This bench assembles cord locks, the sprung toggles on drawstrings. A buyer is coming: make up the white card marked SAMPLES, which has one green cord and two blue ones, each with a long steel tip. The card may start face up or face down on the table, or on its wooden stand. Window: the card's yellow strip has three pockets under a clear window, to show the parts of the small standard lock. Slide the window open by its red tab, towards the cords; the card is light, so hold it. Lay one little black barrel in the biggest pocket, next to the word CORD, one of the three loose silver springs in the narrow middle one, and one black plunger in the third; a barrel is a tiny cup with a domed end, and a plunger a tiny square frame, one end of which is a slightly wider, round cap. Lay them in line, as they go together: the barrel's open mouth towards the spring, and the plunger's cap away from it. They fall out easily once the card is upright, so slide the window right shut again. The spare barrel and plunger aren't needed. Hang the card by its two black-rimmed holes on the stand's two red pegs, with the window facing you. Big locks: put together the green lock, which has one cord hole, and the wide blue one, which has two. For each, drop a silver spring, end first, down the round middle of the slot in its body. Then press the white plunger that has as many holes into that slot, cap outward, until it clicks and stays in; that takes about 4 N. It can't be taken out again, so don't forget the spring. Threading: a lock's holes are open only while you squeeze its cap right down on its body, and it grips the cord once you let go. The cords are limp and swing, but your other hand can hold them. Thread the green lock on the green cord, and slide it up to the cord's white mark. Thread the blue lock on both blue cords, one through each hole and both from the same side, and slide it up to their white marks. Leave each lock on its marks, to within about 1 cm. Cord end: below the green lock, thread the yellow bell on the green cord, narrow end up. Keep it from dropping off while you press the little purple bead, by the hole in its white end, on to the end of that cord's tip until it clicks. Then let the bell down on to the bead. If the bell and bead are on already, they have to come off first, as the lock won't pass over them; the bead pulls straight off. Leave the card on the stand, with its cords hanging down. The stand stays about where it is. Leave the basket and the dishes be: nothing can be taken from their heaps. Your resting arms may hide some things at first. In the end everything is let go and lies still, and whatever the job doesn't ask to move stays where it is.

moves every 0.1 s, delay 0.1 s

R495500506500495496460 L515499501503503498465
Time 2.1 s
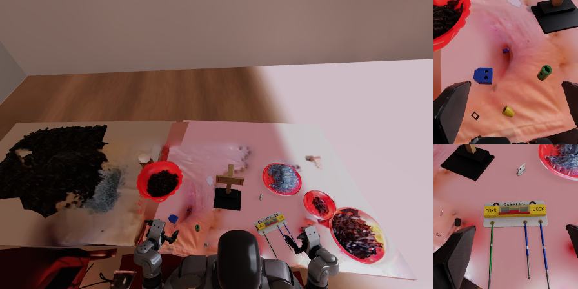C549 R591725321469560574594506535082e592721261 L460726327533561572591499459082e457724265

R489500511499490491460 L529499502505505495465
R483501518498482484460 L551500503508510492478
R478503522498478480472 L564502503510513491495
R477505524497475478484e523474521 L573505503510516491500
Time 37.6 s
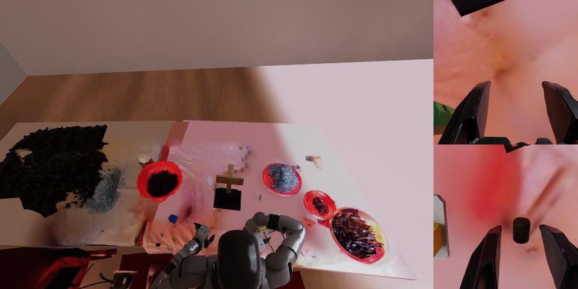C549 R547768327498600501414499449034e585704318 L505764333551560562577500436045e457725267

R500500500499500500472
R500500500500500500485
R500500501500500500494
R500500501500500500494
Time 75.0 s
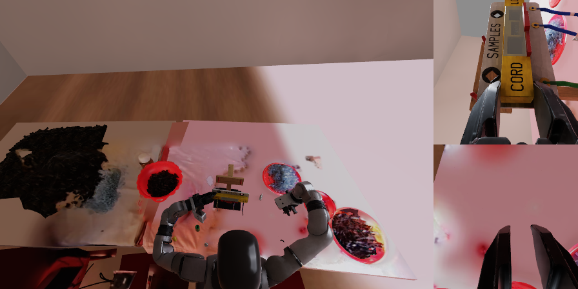C549 R586728346478597491467501594018e594672307 L510708356591503540498600498026e456721300

L493491514506498500490
L493496508502497500490
L495496505
L496496503
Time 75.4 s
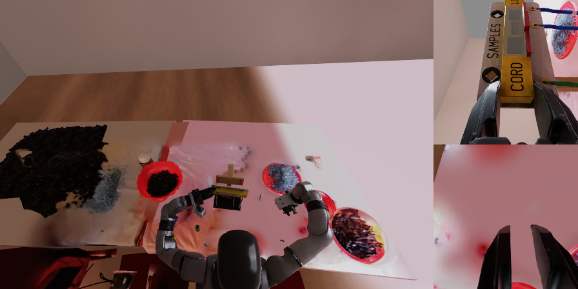C549 R586728346478597491467501594018e594673307 L510707359591502541497600502026e457720304

L496494502
L495494502
L495494503
L494494503
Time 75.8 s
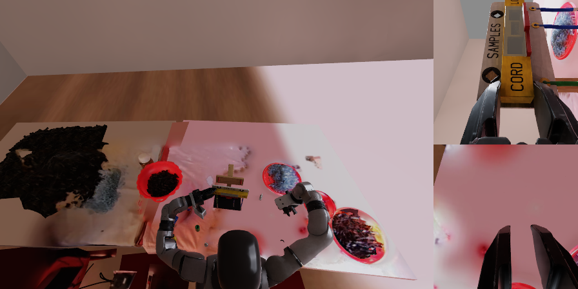C549 R586728345478597491467502594018e595673307 L510707359591502541497600502026e458720304

L494494503
L495494503
L494494503
L494494503
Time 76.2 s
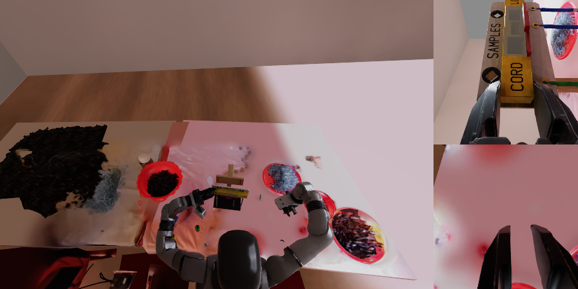C549 R586728345478597491467502594018e595673307 L510707359591502541497600502026e458720304

L494494503
L494494503
L495494503
L496494502
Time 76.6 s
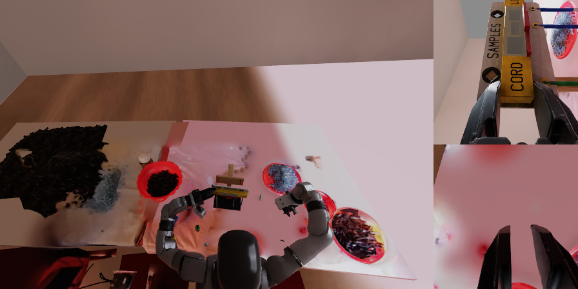C549 R586728345478597491467502594018e595673307 L510707359591502542497600503026e457720304

L497495502
L497496501
L497496501
L498496501
L498497501
L498497501
L498497501
L498497501
L498497501
L498497500
L499497500
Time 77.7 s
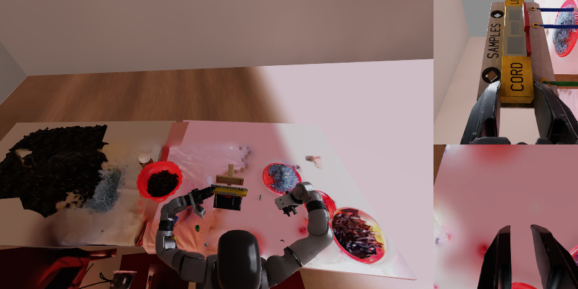C549 R586728345478597491467502594018e595673307 L509707360591501542498600503026e457720304

hold
hold
hold
L500498503
L500497507501500499490
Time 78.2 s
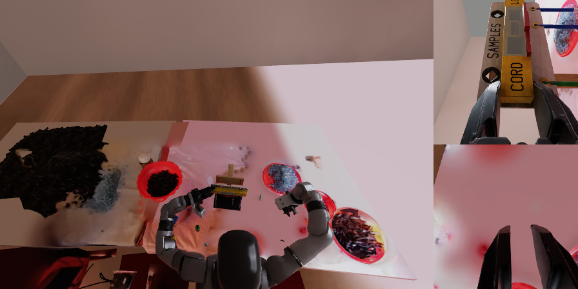C549 R586728345478597491467502594018e595673307 L509706360591500542498600504026e458720305

L501500512
L502504515
L502507516
L502508516
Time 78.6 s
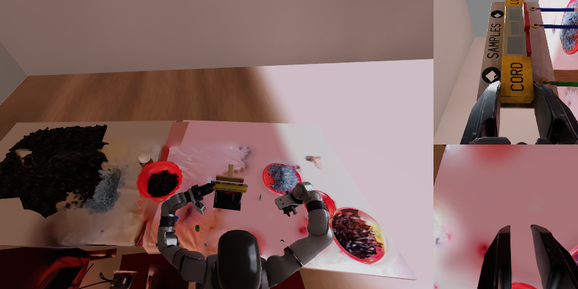C549 R586728345478597491467502594018e595673307 L509704364591498542499600506026e460718309

L501508515
L501507513
L501507509
L501507506
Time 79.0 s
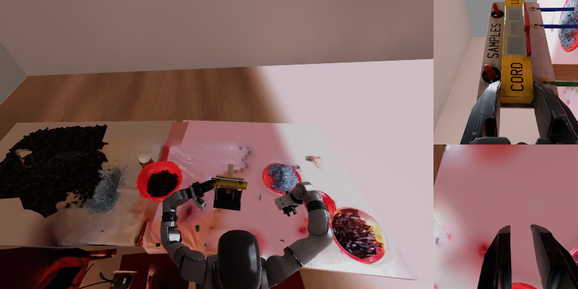C549 R586728345478597491467502594018e595673307 L509706369590499543499600504026e462717312

L502505502
L502504501
L501504501
L501504501
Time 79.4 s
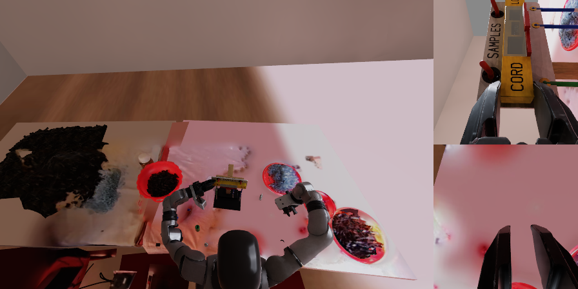C549 R586728345478597491467502594018e595673307 L510706369591498542500600505026e462717313

L501504500
L501504500
L501503501
L501503501
L501504501
L501504500
L501504500
L501503500
L501503500
L501504500
L501503500
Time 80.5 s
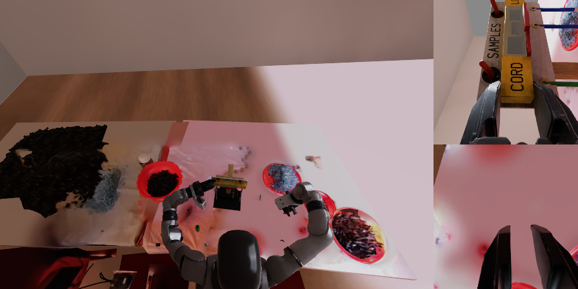C549 R586728345478597490467502594018e595673307 L510707369591498542500600505026e462717313

L501503501
L501503500
L501503500
L501503500
L501503500
L501503500
L501503500
L501503500
L501503500
L501503500
L501503500
L501503500
L501502500
L500502500
L500502501
L500502500
L500502500
L500502500
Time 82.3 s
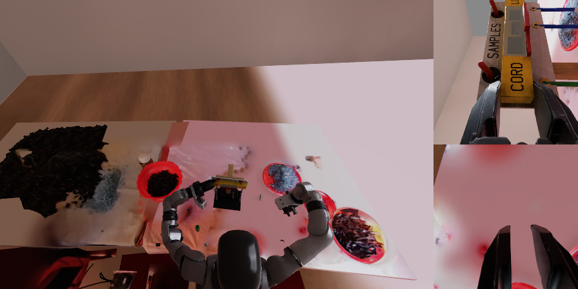C549 R586728345478597490467502594018e595673307 L510707369591499542499600505026e463717313

L500502501
R496503497501493501500 L500502500499500501521
R491506494502486501500 L500502500499500501521
R484511489504475501500 L500502500499500500514
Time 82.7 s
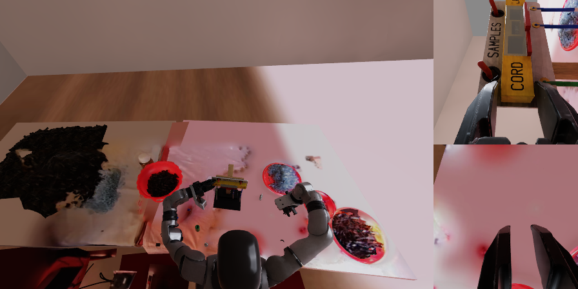C549 R585729344478597490461501592018e595673307 L510707369590499543499600504044e462717313

R480513487505468501500
R478515485505464501500 L493501496
R478515485505463500500 L485500493
R477515484505463500500 L474496483501501497500
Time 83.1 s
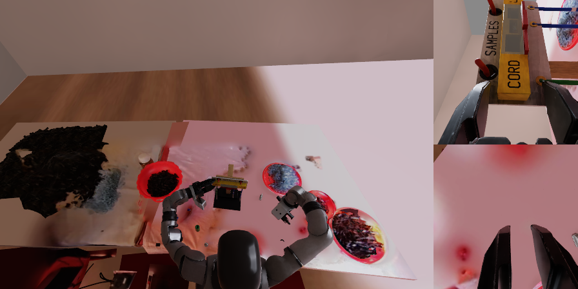C549 R578734340481597488430495571018e595673307 L508708369590500543499600503045e461717311

R477515484505463501500 L467492476502502493500
R477515484505463501500 L470485465502504482500
R477515484505462501500 L475478458502506472500
R478515484505462500500 L480478456499507466500
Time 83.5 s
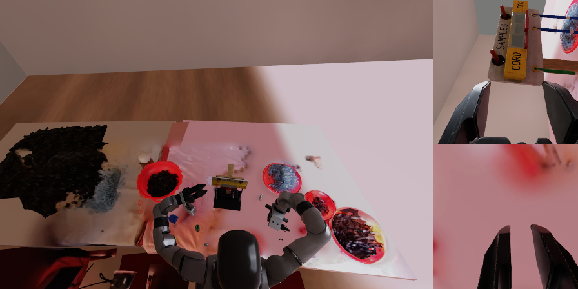C549 R570739335486598486406491534018e593674309 L497706358590485541516599501045e456718303

R478515484505462500500 L481478459497506465500
R478515485505463501500 L483485464493505466500
R478514485505463501500 L486491467489504468500
R479514485506463501500 L488497471486501469500
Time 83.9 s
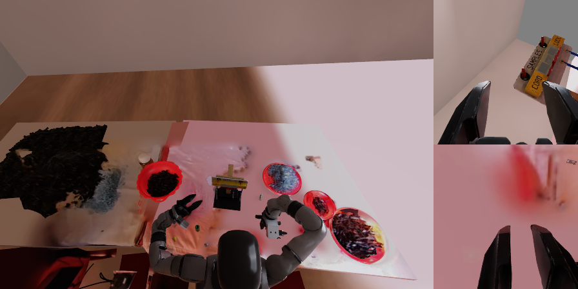C549 R562745330491599486401490491018e591676313 L491701345579453540554583490045e454722290

R479514485506463501500 L489501474482500470500
R478515486506463501500 L491505478480498472500
R478515487506464501500 L492508481478497475500
R478515486506464501500 L494514485476495477500e511500454
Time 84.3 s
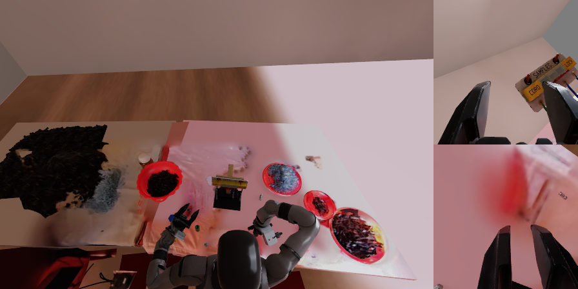C549 R554751325495599489414490449018e587680317 L487703337559442556579555474045e455724274

R479514486506464501500 L495517487474494479500e512496455
R479514486506464502500 L496521489473492482500
R479514486506464502500 L498523490472492485500
R479514487506465502500 L500527492471491486500
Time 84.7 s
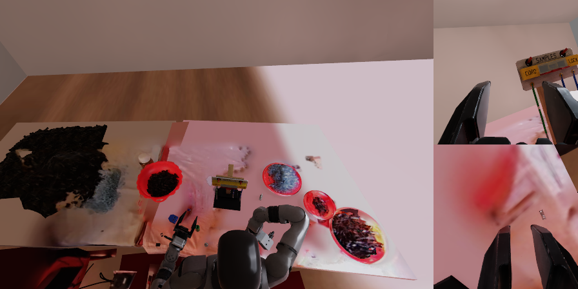C549 R546756319498600493444493418018e580685323 L484709333539453579592526470045e458721259

R480514487506466501500 L502529493469491487500
R486511490505473501500 L503532494468490490500
R490507492503480500500 L504535494468490492500
R497504496502489500500 L505538495467491495500
